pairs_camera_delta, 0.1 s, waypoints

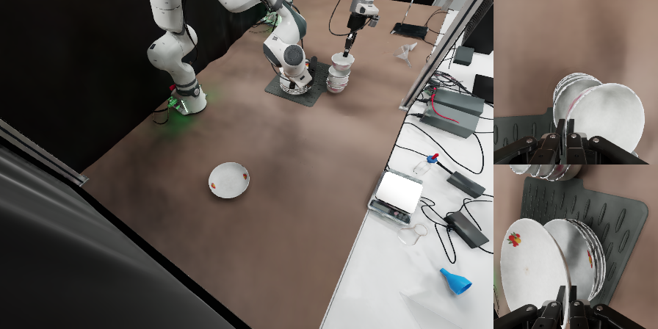R 240 -435 1124, 21 -14 97, -13 98 17, 7. L 508 -565 1136, -6 76 65, -50 54 -68, 6. Camera 860, -8 -55 -83

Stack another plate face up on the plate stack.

R: position x=+7 y=-1 z=+12 rotation rx=+0.2 ry=+1.0 rz=+0.9 grip=-7 | L: position x=+0 y=+0 z=+1 rotation rx=+0.0 ry=-0.1 rz=-0.3 grip=-6
